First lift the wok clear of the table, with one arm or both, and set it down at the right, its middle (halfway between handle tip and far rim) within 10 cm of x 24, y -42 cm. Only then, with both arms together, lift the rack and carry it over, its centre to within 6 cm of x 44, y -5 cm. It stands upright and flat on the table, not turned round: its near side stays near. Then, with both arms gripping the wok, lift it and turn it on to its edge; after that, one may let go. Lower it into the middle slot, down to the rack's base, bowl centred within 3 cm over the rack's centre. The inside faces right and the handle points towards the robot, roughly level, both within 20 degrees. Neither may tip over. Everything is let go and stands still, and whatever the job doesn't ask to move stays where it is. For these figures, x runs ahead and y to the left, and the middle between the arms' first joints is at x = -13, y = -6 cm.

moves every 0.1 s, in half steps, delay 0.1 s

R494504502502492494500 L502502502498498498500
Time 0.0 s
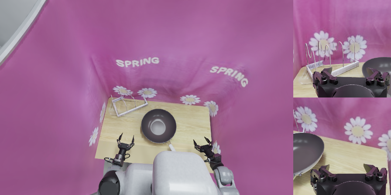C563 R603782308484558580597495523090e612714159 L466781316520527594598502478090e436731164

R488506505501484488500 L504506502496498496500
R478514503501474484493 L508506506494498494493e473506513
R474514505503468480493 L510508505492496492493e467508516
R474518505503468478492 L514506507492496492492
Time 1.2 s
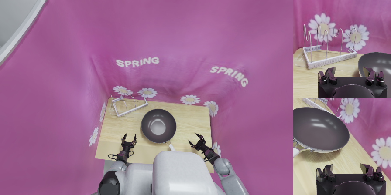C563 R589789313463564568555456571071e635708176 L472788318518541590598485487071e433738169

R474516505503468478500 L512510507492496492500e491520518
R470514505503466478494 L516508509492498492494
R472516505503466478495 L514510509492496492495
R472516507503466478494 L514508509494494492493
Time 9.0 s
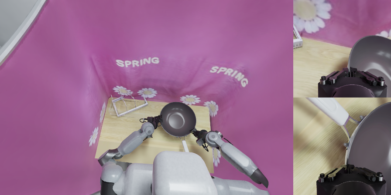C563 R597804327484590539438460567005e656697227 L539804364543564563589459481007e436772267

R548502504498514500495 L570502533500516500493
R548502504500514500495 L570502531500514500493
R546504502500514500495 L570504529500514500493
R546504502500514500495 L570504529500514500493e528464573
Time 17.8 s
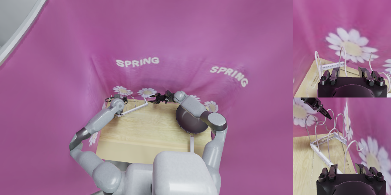C563 R507794398423560522527499596049e608706310 L446785397491577563598494521049e393719284

R484502505498500502500 L494504506
R486498505 L492502504
R492498502 L494502502e498488504
R496498502 Le498488504
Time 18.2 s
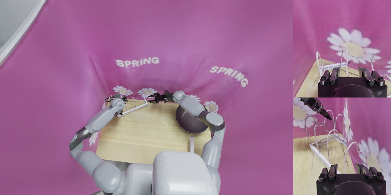C563 R505794398423560522527500596049e606706311 L446786397491577563598494521049e393719285

L498498502
hold
hold
hold
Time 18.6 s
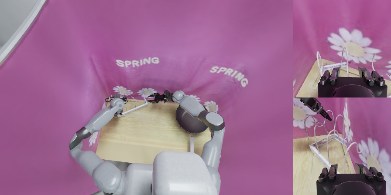C563 R505794398423559522527500596049e606707311 L445786398491577563598494521049e393718285

hold
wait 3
R484510505 L497518516502498500500
R466520508 L494536530
R452530508502500502484 L490556535500498502481
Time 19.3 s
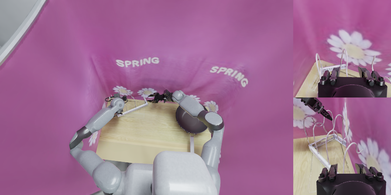C563 R501796400423559522527500596046e602709312 L445789402491576565597494522046e395719288

R448532511502500502484 L486560539498498502481
R458530508500500500488 L488552533498498500487
R464520506 L485540525
R480510503502498502467 L491522510500500502469
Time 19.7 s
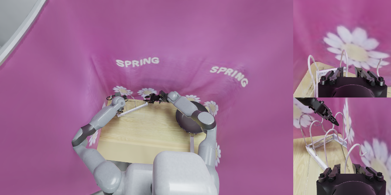C563 R494801401423559523528500596033e596713314 L443797408490576564597494522031e399722291

R492504500502498502468 L498510500500500502469
R500502502500500500480 L500504498500500500482
L502504498
L502504498
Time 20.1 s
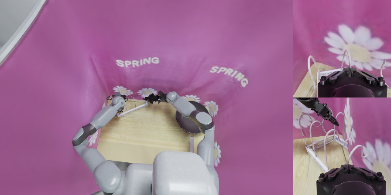C563 R493802401422558522527500596004e595713314 L443798409489576564597495523004e399722291

L502504498
R502472502 L502476498
R502444502 L502448498
R500428506 L504430504
R499426512 L503422516
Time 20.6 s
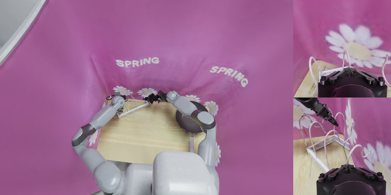C563 R493796400422559521527500596003e597710314 L443794407489577563597495523004e398721291

R500434510 L503430512
R498438506 L502434510
R498456506 L500452510
R498474508 L500470510
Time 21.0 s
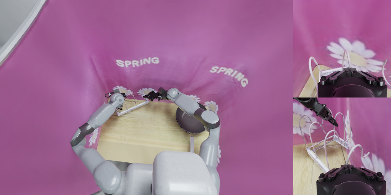C563 R493787401422559522527500596003e599705314 L443785407489577563597495522004e397718291

R498486504 L500482508
R498488504 L500484508
R498488504 L500484508
R498488504 L500484508
R498490504 L500488506
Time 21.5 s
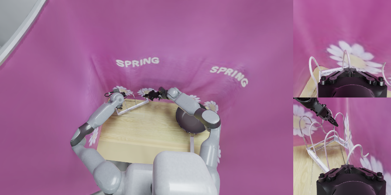C563 R493786401422559522527500596003e600704314 L443783408490576564597495522004e397718291

R498494500 L500494504
hold
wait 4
R513500489500504500498 L514500493500504500497
R527500477500508500498 L527500489500506500497
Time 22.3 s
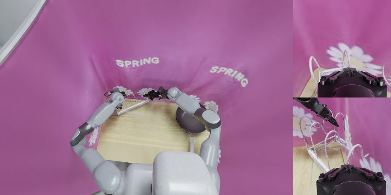C563 R493785401422558523528499596003e603704313 L444782408490576564597495522004e397718291

R546502462498510500498 L547502480500512500497
R556504453498512500498 L561506475498514500497
R559506447498514498498 L565510471498516500497
R561508445498514498498 L567512469498516500497
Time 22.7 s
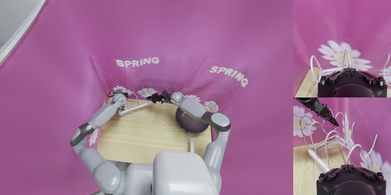C563 R503785393425558530536499593003e615702306 L454782405495576565599495514003e398718291

R559504445500514500498 L567512469498516500497e502492506
R559506447500514500498 L567510469498516500497e504490508
R559506447498516500498 L567506471498518500497
R562506449498516498498 L569506471500518498497
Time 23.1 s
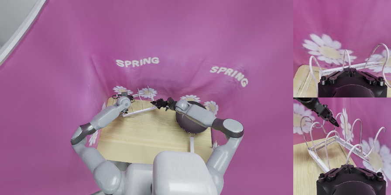C563 R513786382428558538546499589003e628700297 L466783400502576565600495503004e399717293

R561506447498514498498 L569506469500516498497
R559506447500514500498 L568508467498516500497
R559508445500516500498 L568510467498516500497
R557508445498516500498 L568512467498516500497
